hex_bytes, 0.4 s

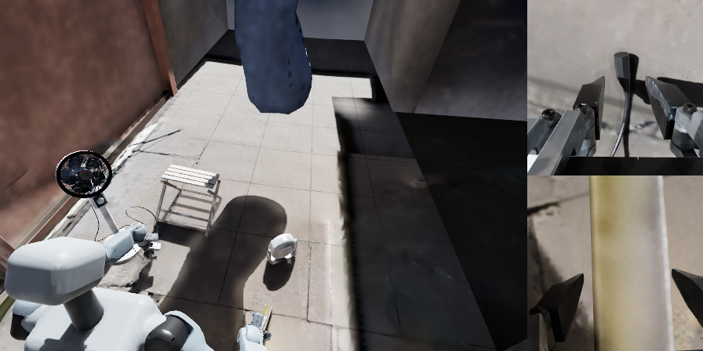R -14 1505 495, 14 91 39, 94 0 -35, 75. L -693 1516 925, -2 99 10, 11 10 -99, 34. Camera 1587, 0 67 74, 100 0 0

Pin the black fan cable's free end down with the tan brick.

7E680381E8008008004387EE804847800800800AAD
